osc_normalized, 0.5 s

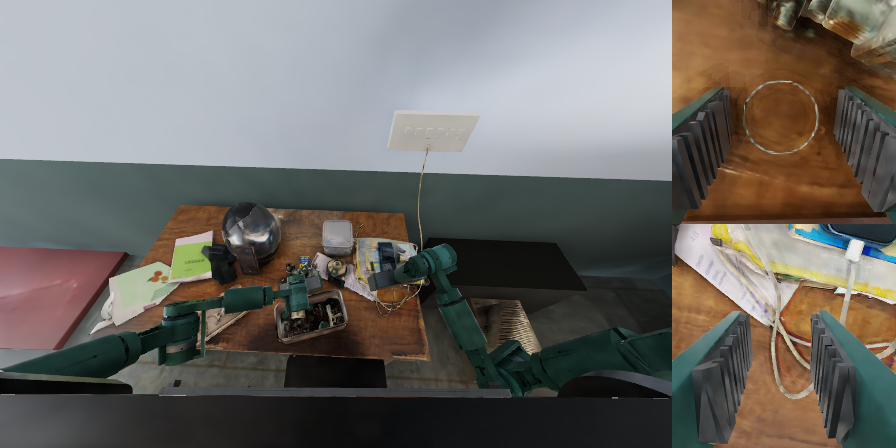R 372 -174 158, 26 6 -96, 21 -98 0, 27. L 397 132 16, 25 5 -97, 25 -97 1, 49. Base. Camera 61 -1 904, 61 0 -79, 0 -100 0

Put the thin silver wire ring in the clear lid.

[0.000, 0.000, 0.000, 0.000, 0.000, 0.000, 0.33, -0.004, -0.005, -0.008, 0.006, -0.002, 0.008, -0.23, 0.000, 0.000, 0.001]
